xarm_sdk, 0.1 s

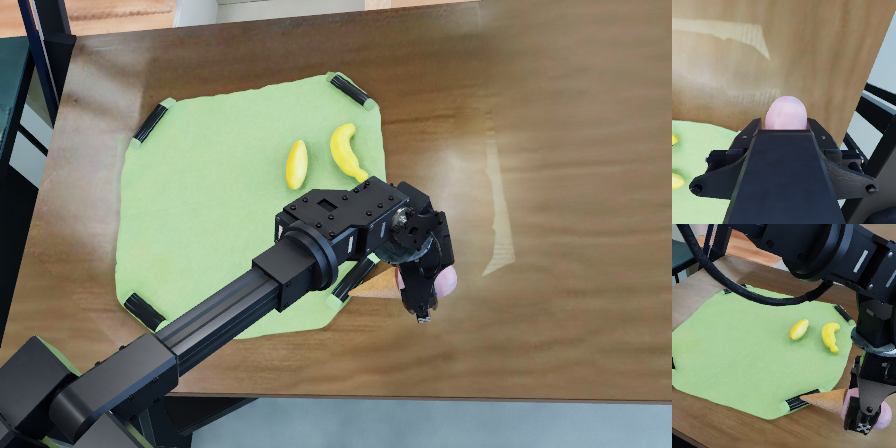R 237 -168 66, 0 0 -100, -97 -24 0, 42. Camera -9 -261 730, 40 23 -89, 11 -97 -21
arm.set_servo_cartesian([236.8, -168.3, 65.8, 179.8, 0.3, -76.0])
arm.set_gripper_position(635)

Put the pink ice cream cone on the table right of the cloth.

arm.set_servo_cartesian([224.5, -202.6, 55.6, 179.8, 0.2, -82.7])
arm.set_gripper_position(480)
